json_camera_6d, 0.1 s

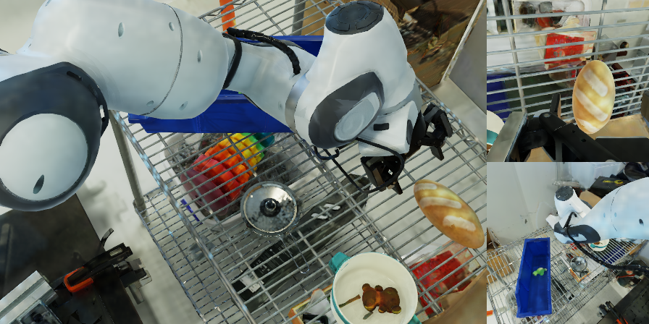R 277 18 963, 43 55 72, 77 -64 3, 81. Camera 931, 0 -51 -86
{"arm": {"position": [0.277, 0.018, 0.963], "rotation": [-0.475, -0.541, 0.694, 0.768, -0.640, 0.027], "gripper": 0.081}}

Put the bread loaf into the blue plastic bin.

{"arm": {"position": [0.299, 0.034, 0.992], "rotation": [-0.456, -0.554, 0.696, 0.780, -0.626, 0.013], "gripper": 0.081}}
